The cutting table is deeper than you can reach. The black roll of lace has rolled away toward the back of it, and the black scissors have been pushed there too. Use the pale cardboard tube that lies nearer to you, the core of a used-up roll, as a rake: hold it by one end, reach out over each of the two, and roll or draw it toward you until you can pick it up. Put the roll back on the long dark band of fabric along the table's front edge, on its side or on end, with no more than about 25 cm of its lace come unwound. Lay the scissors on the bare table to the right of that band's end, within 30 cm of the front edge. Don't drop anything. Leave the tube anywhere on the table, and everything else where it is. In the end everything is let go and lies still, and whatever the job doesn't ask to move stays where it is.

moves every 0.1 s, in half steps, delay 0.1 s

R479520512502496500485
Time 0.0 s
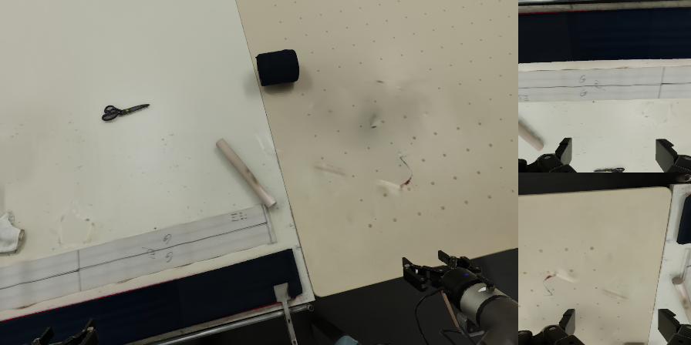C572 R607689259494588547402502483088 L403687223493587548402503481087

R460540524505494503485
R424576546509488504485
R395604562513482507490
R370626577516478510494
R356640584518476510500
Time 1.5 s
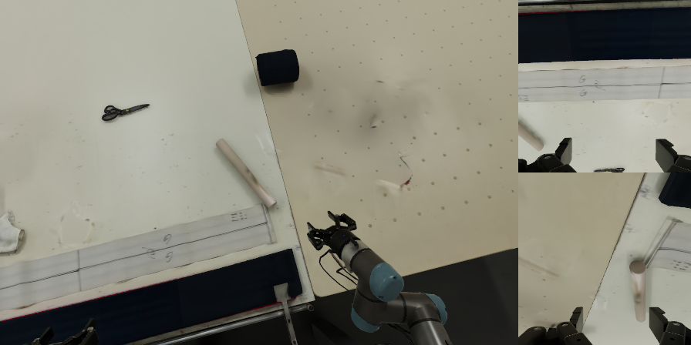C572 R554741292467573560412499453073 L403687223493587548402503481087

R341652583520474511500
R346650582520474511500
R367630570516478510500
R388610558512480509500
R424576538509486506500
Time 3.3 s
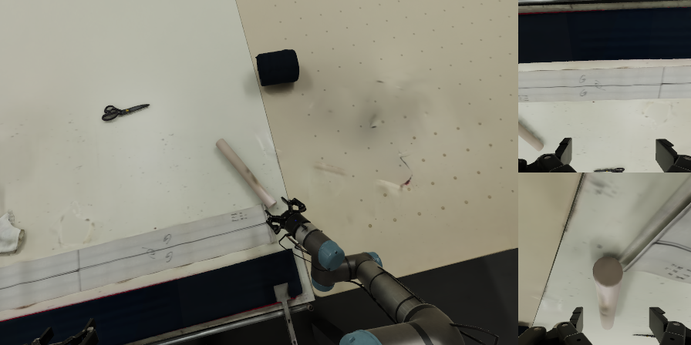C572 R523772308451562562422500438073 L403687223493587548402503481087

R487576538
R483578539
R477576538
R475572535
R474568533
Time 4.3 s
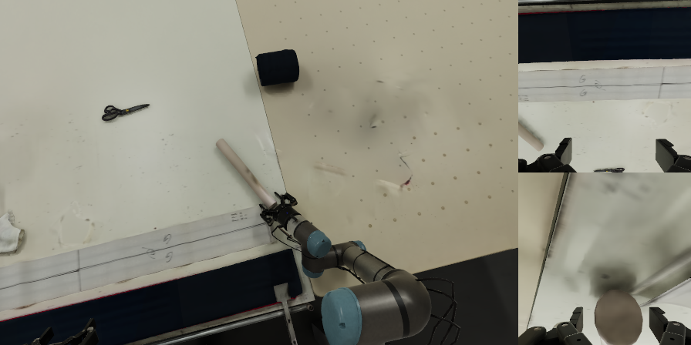C572 R519789317451562561422500437073 L403687223493587548402503481087

hold
hold
hold
R500500500500500500460
R500500500500500500460
R500500500500500500460
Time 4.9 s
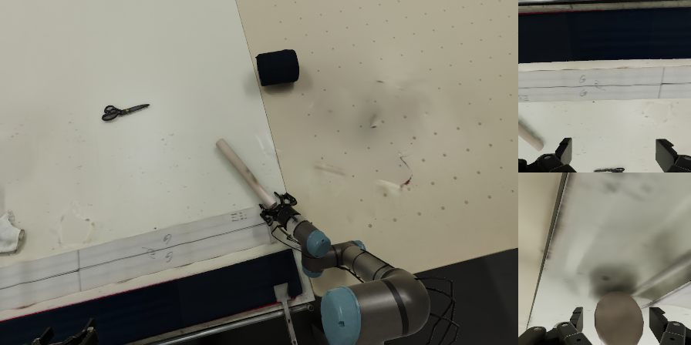C572 R518790317451562561422500437073 L403687223493587548402503481087

hold
R500500500500500500460
R500500500500500500460
R500500500500500500460
R500500500500500500460
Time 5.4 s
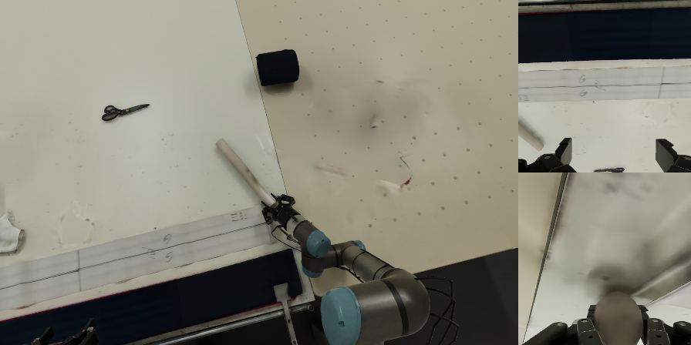C572 R518790317451562561422500437044 L403687223493587548402503481087

R500500500500500500460
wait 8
R500492500490500510490
R498482500478500517490
R498464500455502535490
R498446500438502547490
R498428502421506560490
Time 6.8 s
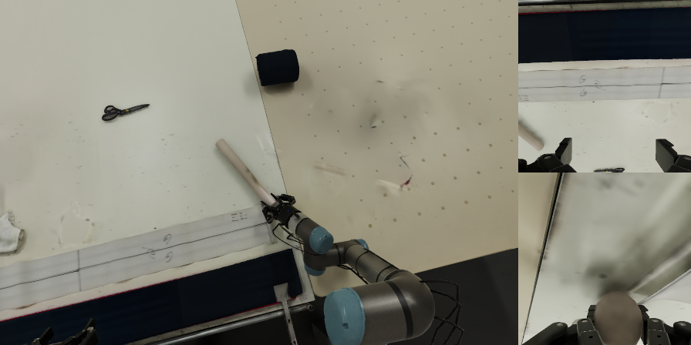C572 R518788317446564556423489438044 L403687223493587548402503481087

R496416501410510570490
R495408505403516574490
R494402509400520578490
R493398513398524579490
R492396517398528579490
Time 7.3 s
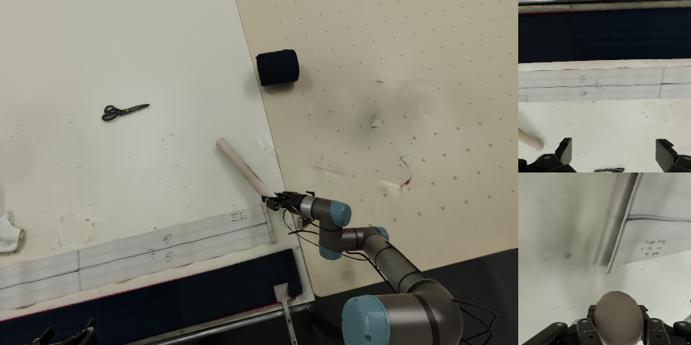C572 R517778317426561530433438459044 L403687223493587548402503481087

R499394541411530574490
R504392563425530569490
R519390603449530560490
R531388634469530553490
R541384661485530546490
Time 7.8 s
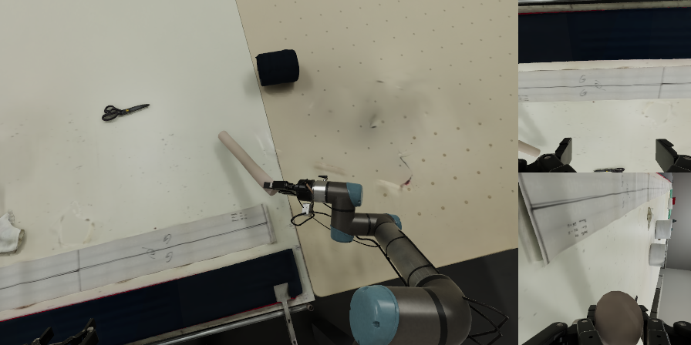C572 R517762325410540520460408501044 L403687223493587548402503481087

R546382675496530542490
R550382684501530539490
R552386686504530538490
R553398691503530533490
R554412695500530529490
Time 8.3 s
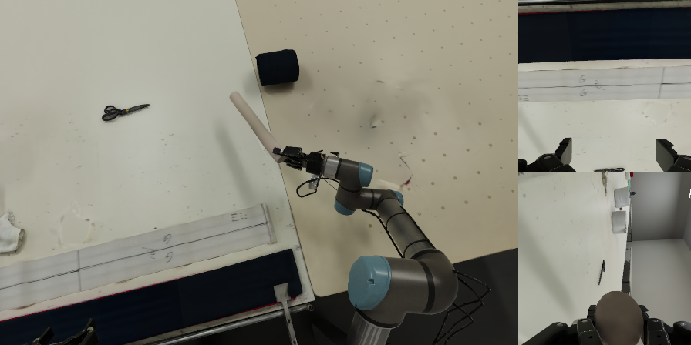C572 R524744352408520534482402509044 L403687223493587548402503481087

R557434700497530522490
R557452706494532515490
R560474711490532508490
R561490715487532503490
R562500713486530499490
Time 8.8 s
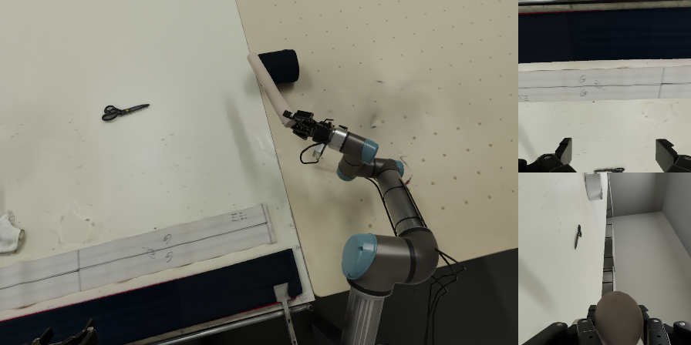C572 R532735383413512548494401513044 L403687223493587548402503481087

R562508711484530496490
R553510680487526495490
R545510652489522495490
R532508602490516498490
R521504562494510499490
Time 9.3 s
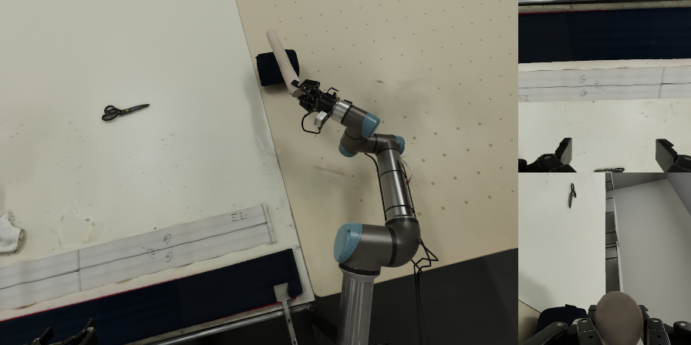C572 R540736412421517559495402521044 L403687223493587548402503481087

R511504531496504499490
R505502515
R503502507
R501502504
R502500502
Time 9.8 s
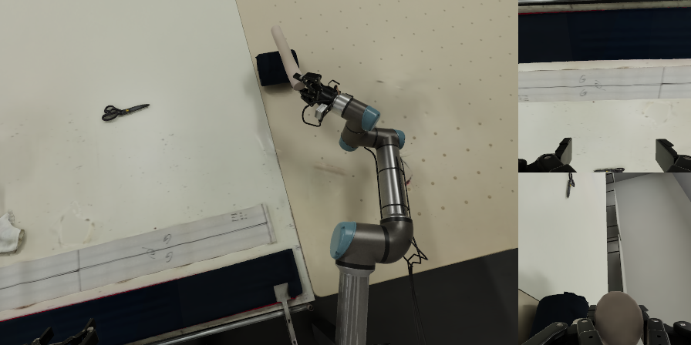C572 R542736418423518561495403523044 L403687223493587548402503481087

hold
hold
hold
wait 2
R507522495496500499490
R512542491492500498490
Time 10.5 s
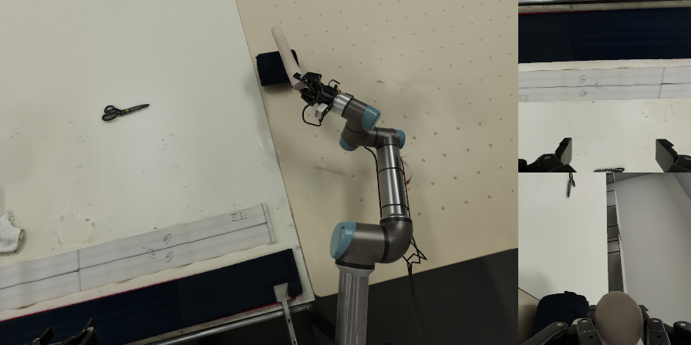C572 R542736418423519561495403523044 L403687223493587548402503481087

R522538458490500498490
R527524426492500498490
R534506387494500499490
R537490357
R540486337
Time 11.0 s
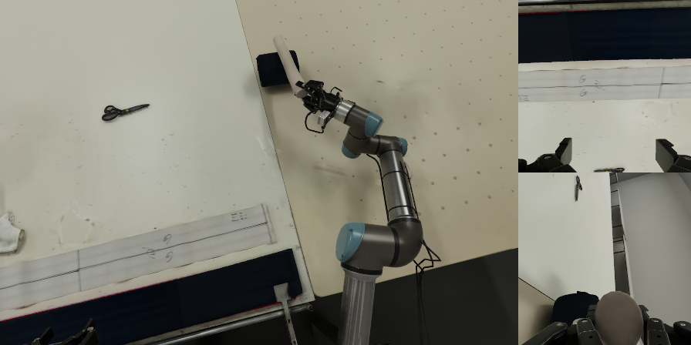C572 R545741411423522560494404527044 L403687223493587548402503481087

R540482325
R540478318
R541476314498500500490
R535464338
R529452363502500500490
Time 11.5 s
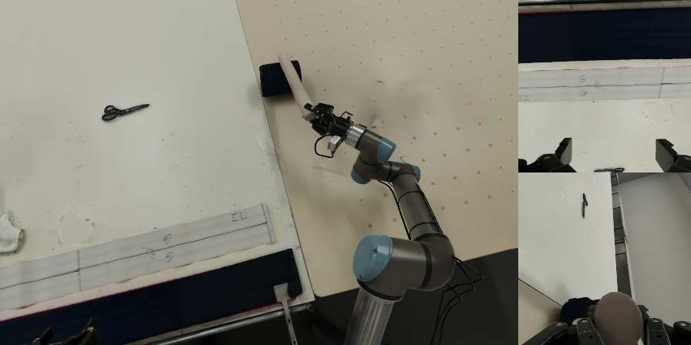C572 R552739386423522560494404528045 L403687223493587548402503481087

R520438406504502501490
R511424441508500502490
R505436468508500502490
R502452484
R501470494
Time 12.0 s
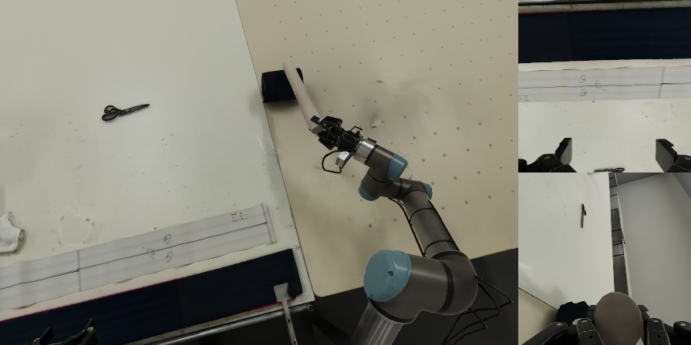C572 R555731372423521560494404526045 L403687223493587548402503481087

R500482498
R500488498
R500492500
R500496500
hold
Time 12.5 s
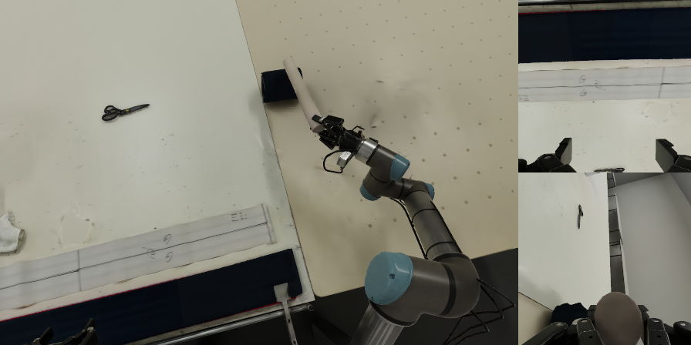C572 R555728371423520561495403525045 L403687223493587548402503481087

hold
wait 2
R489508528498502500490
R481514555497504497490
R462528604495508497490
R445540641493510496490
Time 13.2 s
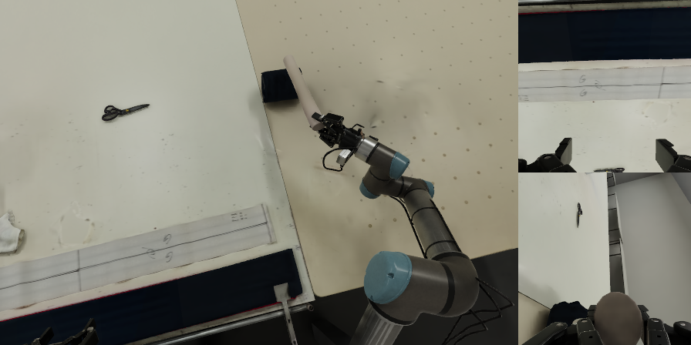C572 R554727374424520561494403525045 L403687223493587548402503481087

R434548672490512498490
R428556691490512498490
R424562698490512498490
R421568699490512498490
R429572675488512497490
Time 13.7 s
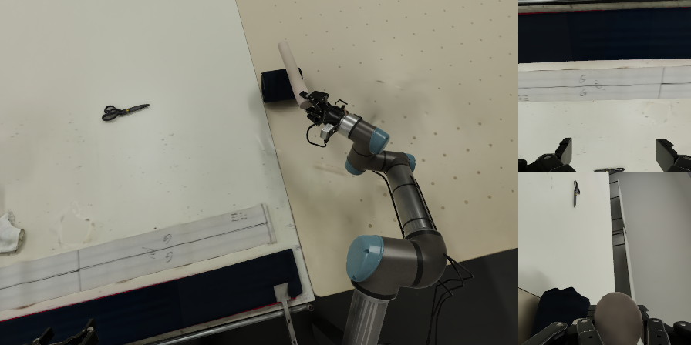C572 R545733400428524565494404529045 L403687223493587548402503481087

R437574650488510499490
R456576586484508498490
R472578531482504498490
R491556457486502499490
R504532400488500499490
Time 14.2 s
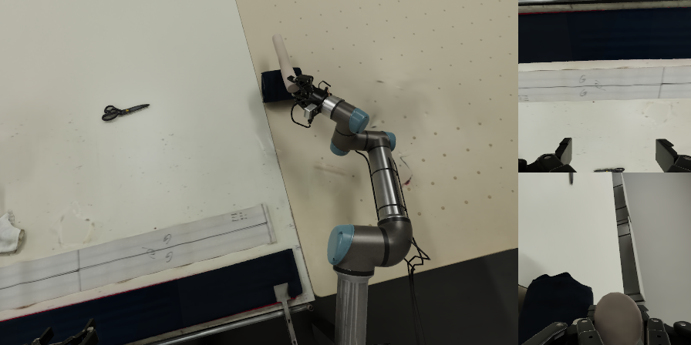C572 R537743419431529567495407535045 L403687223493587548402503481087

R515506356492500498490
R521488328494500499490
R525486313
R524484304
R525484303
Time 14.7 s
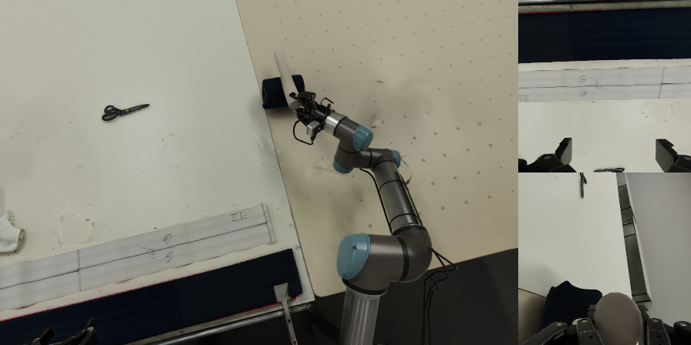C572 R539743400431531566494408538045 L403687223493587548402503481087

R525484301494500501490
R525482301
R525482301
R525482303
R525482303
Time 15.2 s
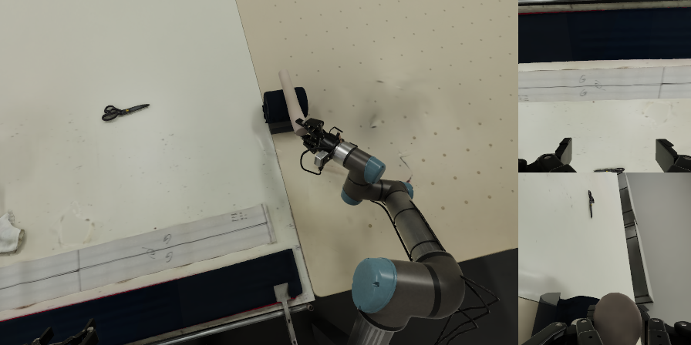C572 R543739371431532565494408539046 L403687223493587548402503481087

R525480303
R525480303
R525480303496500499490
R524480304
R521470326
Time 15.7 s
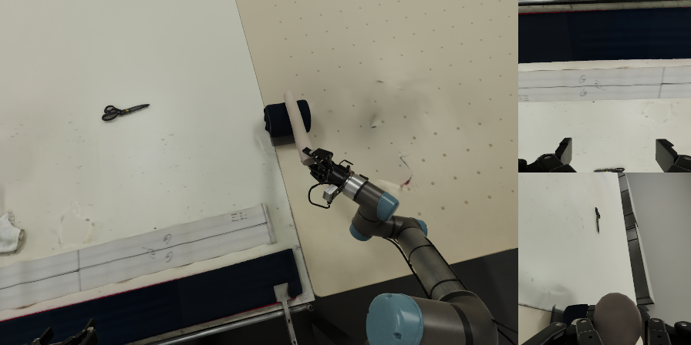C572 R547735341431533565494408540046 L403687223493587548402503481087

R518460350502500500490
R512444396506500501490
R507430434512500503490
R502440464512500503490
R500458482508500502490
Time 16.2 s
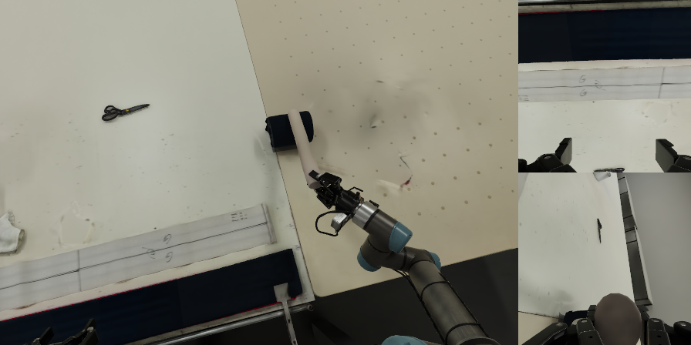C572 R550728321431531566495408538045 L403687223493587548402503481087

R500476490
R499490496
R498496498
hold
hold
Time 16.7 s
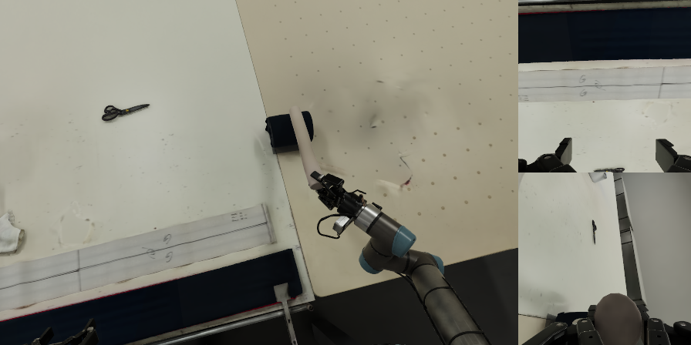C572 R550724320431529567495407536045 L403687223493587548402503481087

hold
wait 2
R498510526
R498516555500496500490
R494530607498494500490
R495544649498492500490
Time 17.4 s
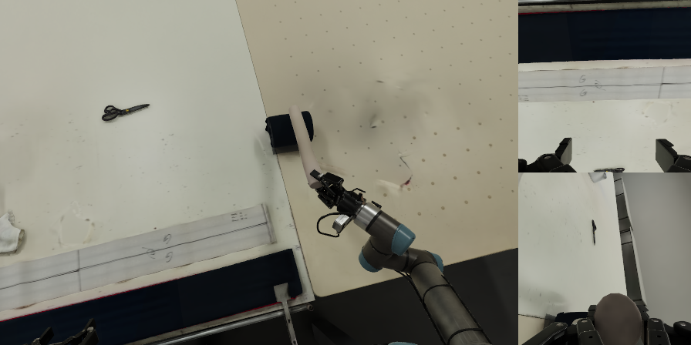C572 R550724322431529566495407536045 L403687223493587548402503481087

R491554681498490500490
R489564699496490499490
R489570709496490499490
R489576711496490499490
R487578706496490499490
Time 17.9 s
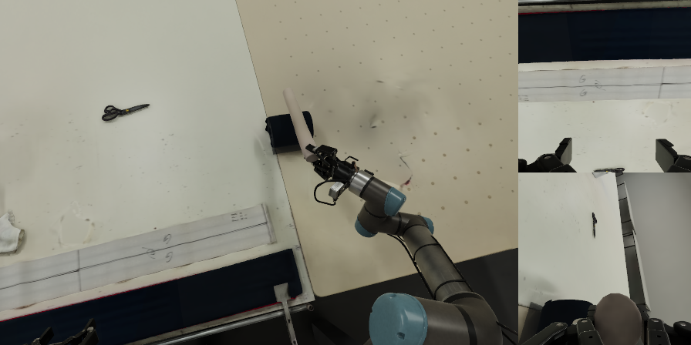C572 R549732349428530563493407537045 L403687223493587548402503481087

R489580699496490499490
R493584648490492498490
R496588600486494497490
R505570522484496496490
R515548460486498497490
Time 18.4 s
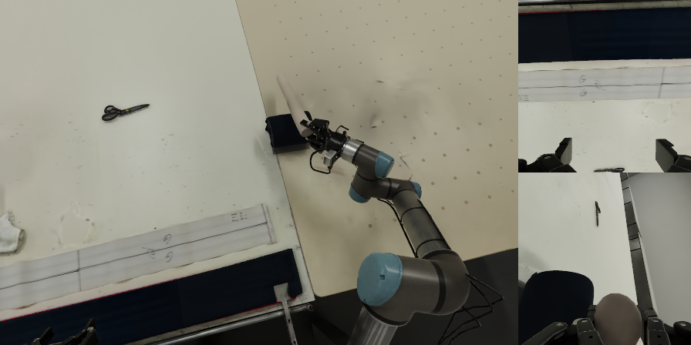C572 R547743374426533558491409540045 L403687223493587548402503481087

R526522403488500497490
R538498363492500498490
R543484338494500499490
R547482324494500499490
R546478318494500499490
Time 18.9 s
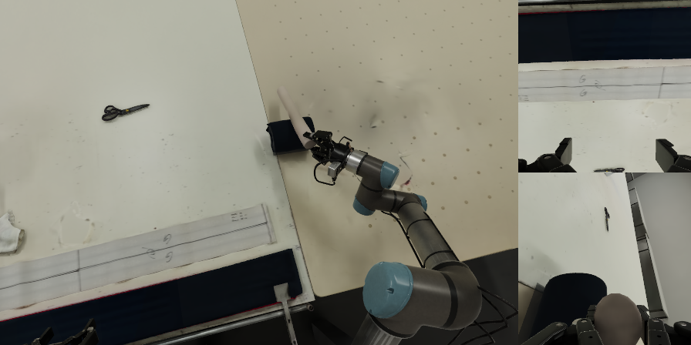C572 R551745360425537556489411544045 L403687223493587548402503481087

R545476313
R540466335498502500490
R535456358502502500490
R525442401508502502490
R516426440512500503490
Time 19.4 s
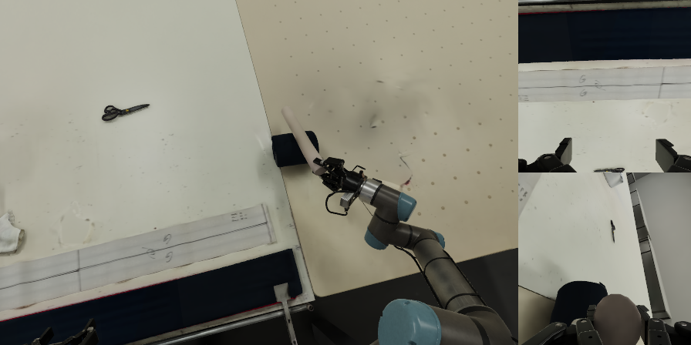C572 R557740335426538555489411545046 L403687223493587548402503481087

R508438467512500503490
R506456485508500502490
R504474493
R502486498
R502494500
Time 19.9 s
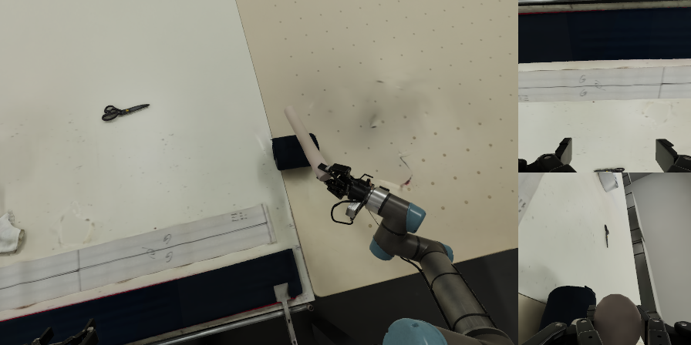C572 R558732329425534557490409541046 L403687223493587548402503481087

R502496500
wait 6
R473500512500502498490
R444498522503502497490
R394496541504506493490
R353498559505508489490
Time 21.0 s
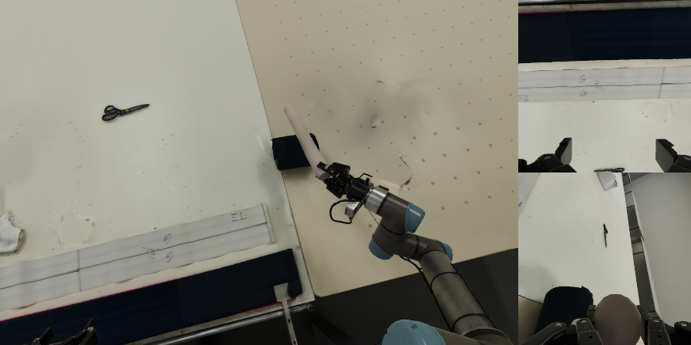C572 R556731330426534558490409541046 L403687223493587548402503481087

R322498570503510486490
R302500578504512484490
R293508580504512484490
R287514580503512486490
R286526582503512486490
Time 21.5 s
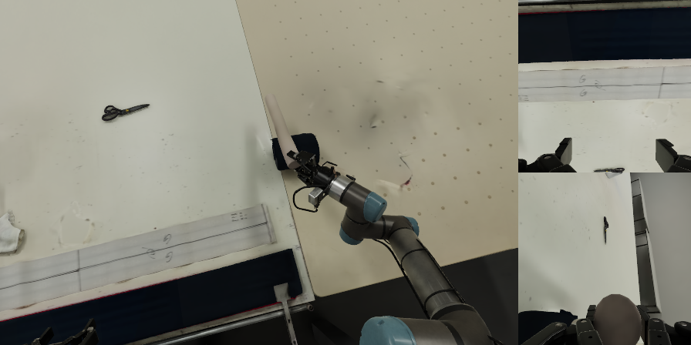C572 R531731341432538562485409540046 L403687223493587548402503481087

R284536582503512486490
R287548580503512486490
R289558579503514486490
R291568577503514488490
R294576576503514488490
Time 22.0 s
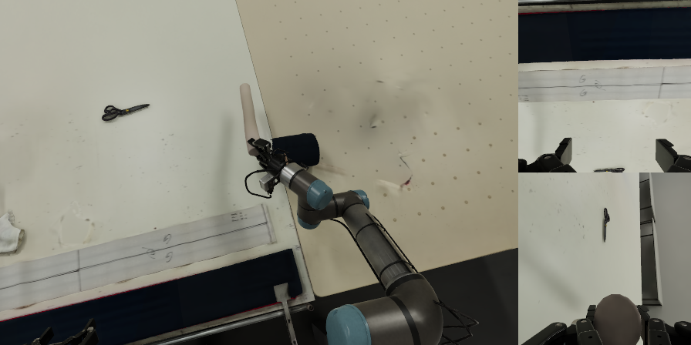C572 R499736353439542567481410539046 L403687223493587548402503481087

R296586574501512488490
R298594575501512488490
R310602567502510482490
R322606560503508478490
R355618541508498457490
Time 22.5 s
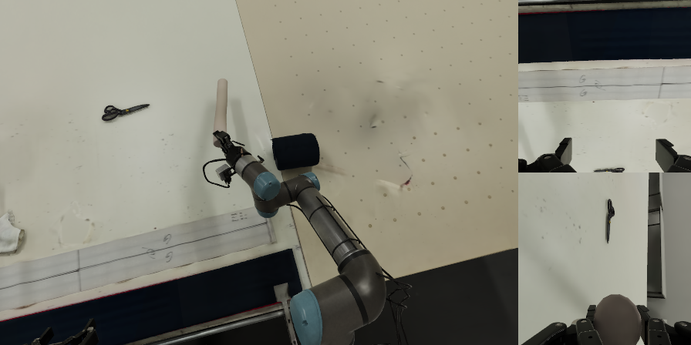C572 R469748365446545571477411539046 L403687223493587548402503481087

R385628525512488439490
R423636507517478416490
R450638493519472400490
R471630485520470386490
R484620482520470377490
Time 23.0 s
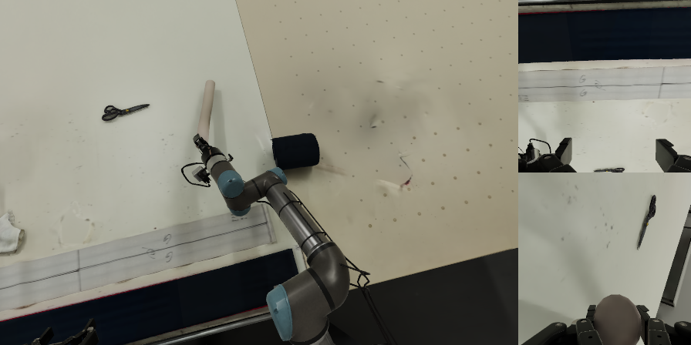C572 R453766370459556572447421531046 L403687223493587548402503481087

R489608483520474377490
R493600484518478377490
R497586487515484389490
R498576489513488398490
R500562492511492416490
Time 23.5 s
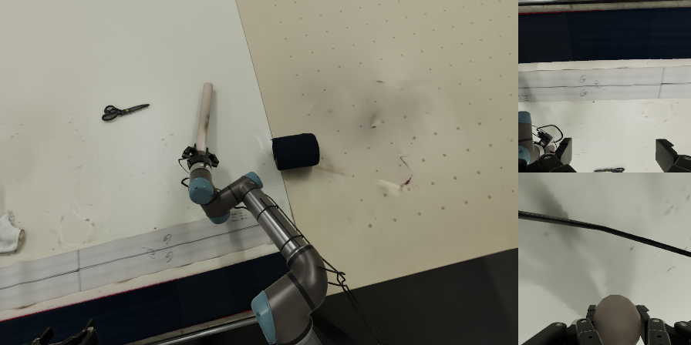C572 R452781368488565575407466515046 L403687223493587548402503481087

R500552492510494430490
R499538494507496452490
R499526494503498468490
R499518496502498482531
R499512496500500490531
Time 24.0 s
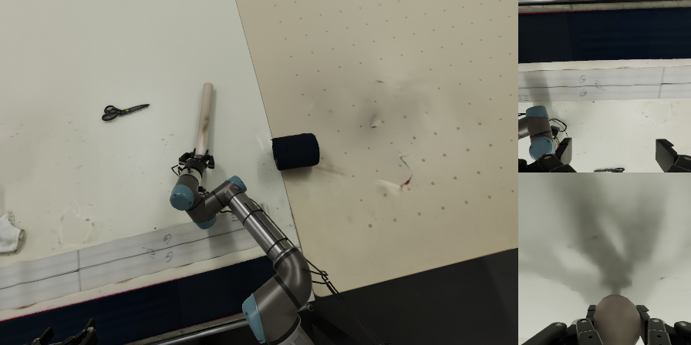C572 R452788367507562578401497512045 L403687223493587548402503481087

R499510496499500496531
R499510496498500498531
R498508498500500500529
R498506498500500500515
hold
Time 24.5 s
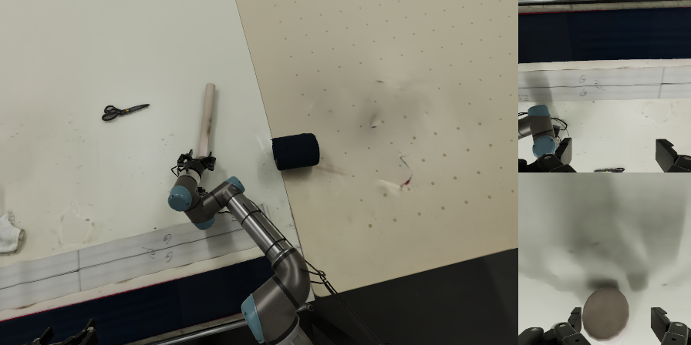C572 R452789367509562578401500512076 L403687223493587548402503481087

hold
hold
hold
hold
hold
hold
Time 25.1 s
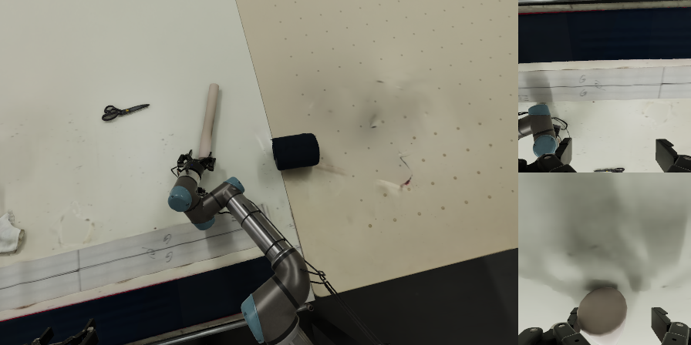C572 R452789367509561578401500512076 L403687223493587548402503481087

hold
hold
hold
hold
hold
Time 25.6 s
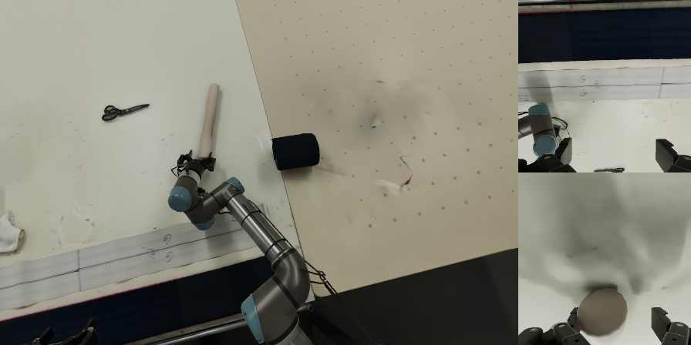C572 R452789367509562578401500512076 L403687223493587548402503481087

R499468496498498502500
R498440491497496505500
R508392483493494511500
R518356475493492515500
R556346464489490520500
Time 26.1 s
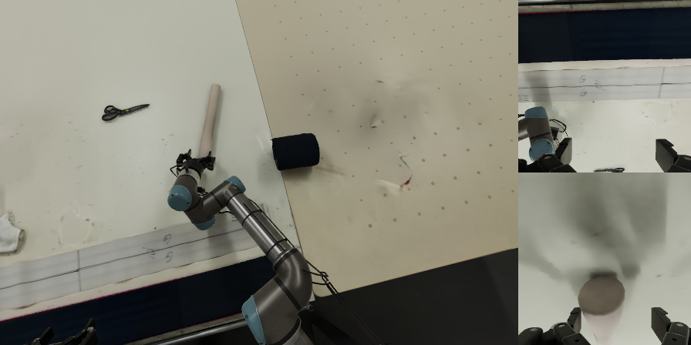C572 R452783366507563577401498510076 L403687223493587548402503481087

R592348456489488522500
R629360446486486524500
R657370440486486525500
R674378437485484527500
R683384435485484527500
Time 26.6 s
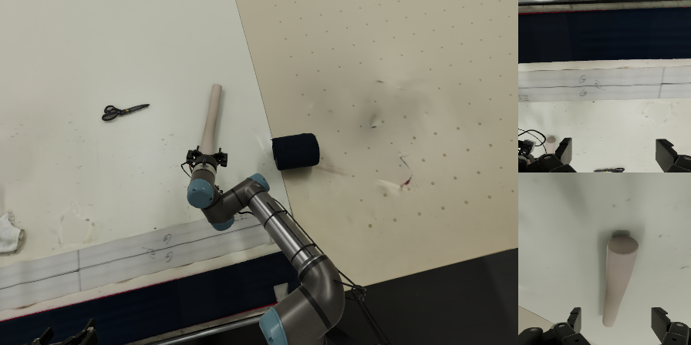C572 R466762360495568573401487505076 L403687223493587548402503481087

R689392439483482531500
R692398443482480533500
R691410456479478538500
R690420466478476542500
R690432478475474548500
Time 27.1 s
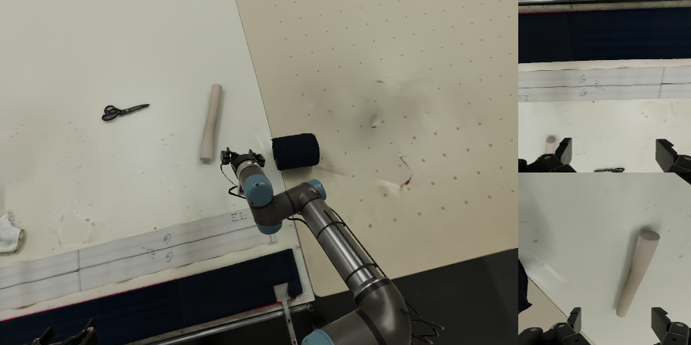C572 R494746352476572565404471497076 L403687223493587548402503481087

R689442488472472551500
R691452499469468556500
R693456507466466560500
R696460514465464564500
R697460519464464568500
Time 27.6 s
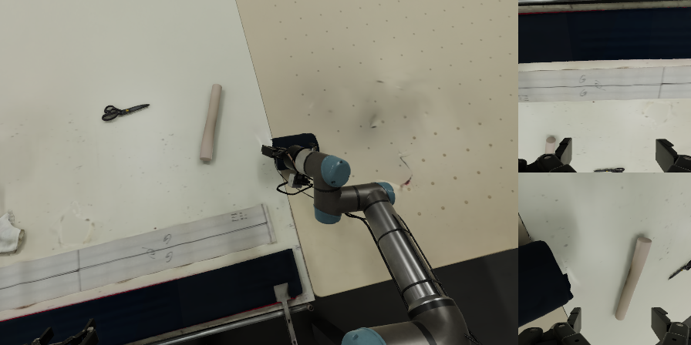C572 R523738350448572547416446490076 L403687223493587548402503481087

R698458523464464568500
R699460525463464570500
R692476530464466566500
R685490532467470564500
R667522542470472561500
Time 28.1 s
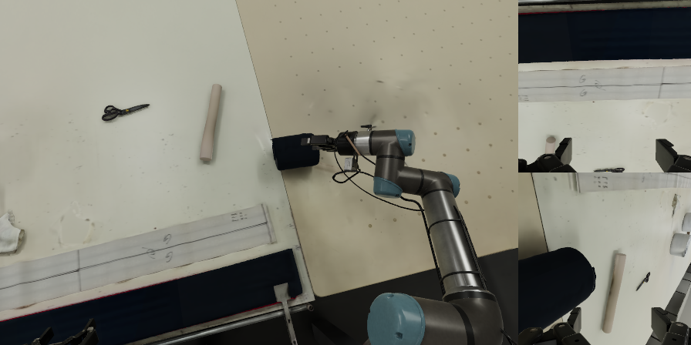C572 R551734353420556520441420489076 L403687223493587548402503481087

R651552549471474557500
R621584552474478549500
R596610555478480544500
R556630550482484535500
R519640543488488526500
